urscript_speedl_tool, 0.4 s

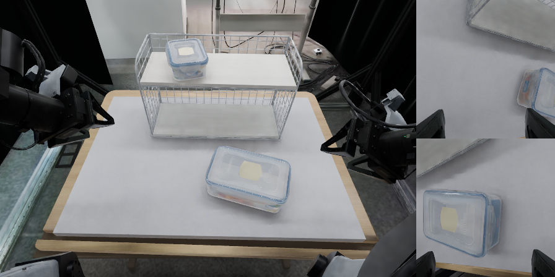R 262 382 290, -42 79 45, 82 54 -18, 76. L -226 351 340, 38 79 48, 88 -48 8, 65. Camera 565, 0 75 66, 100 0 0

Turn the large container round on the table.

speedl(in_tool([-0.115, 0.116, 0.091, 0.78, 0.20, 0.67]), a=5) # right
rq_move(99) # right
speedl(in_tool([-0.101, 0.009, 0.145, -0.78, -0.23, -0.61]), a=5) # left
rq_move(116) # left
